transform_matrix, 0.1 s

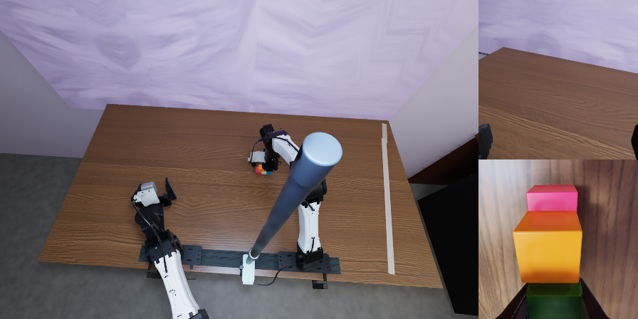R 402 -113 43, 0 0 -100, 100 0 0, 25. L 223 336 206, 95 29 -11, 29 -95 7, 96. Camera -100 18 1009, 49 1 -87, 5 -100 2
right matrix: 0.004 1.000 -0.004 0.402 1.000 -0.004 -0.001 -0.113 -0.001 -0.004 -1.000 0.043; gripper: 0.025
left matrix: 0.089 0.294 0.952 0.223 0.099 -0.953 0.285 0.336 0.991 0.069 -0.114 0.206; gripper: 0.096

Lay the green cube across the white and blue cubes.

right matrix: -0.003 1.000 -0.011 0.402 1.000 0.003 -0.001 -0.113 -0.001 -0.011 -1.000 0.044; gripper: 0.040
